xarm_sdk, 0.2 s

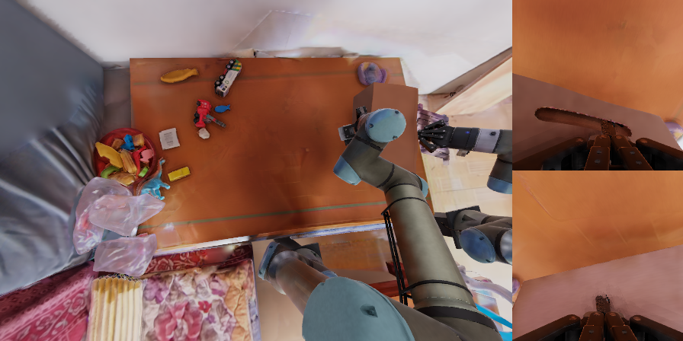R 433 -101 158, 43 55 -71, -79 62 0, 0. L 494 104 174, 26 -44 -86, 97 14 22, 0. Camera 323 596 849, 11 -12 -99, -19 -98 10
right.set_servo_cartesian([433.0, -100.8, 157.9, -179.9, 44.4, -128.1])
right.set_gripper_position(0)
left.set_servo_cartesian([494.0, 103.8, 173.6, 165.7, 27.4, 91.4])
left.set_gripper_position(0)

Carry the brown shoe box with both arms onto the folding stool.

right.set_servo_cartesian([432.7, -113.2, 160.8, -180.1, 44.8, -128.2])
left.set_servo_cartesian([492.9, 83.6, 174.4, 165.8, 27.9, 90.5])
left.set_gripper_position(4)
